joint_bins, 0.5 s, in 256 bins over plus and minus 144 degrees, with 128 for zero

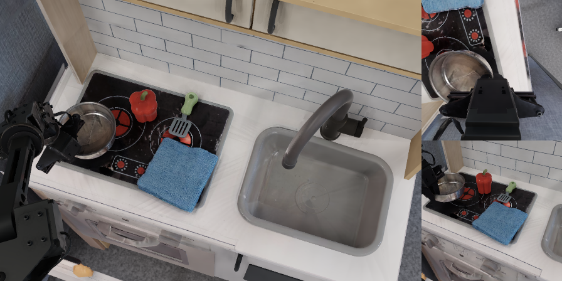R joints 36 5 35 -8 47 144, 231 147 130, 11 -5 -99, -97 22 -11, 7. Camera 19 -171 919, 36 13 -92, 34 -94 0

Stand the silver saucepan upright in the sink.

100 121 138 138 125 67 0
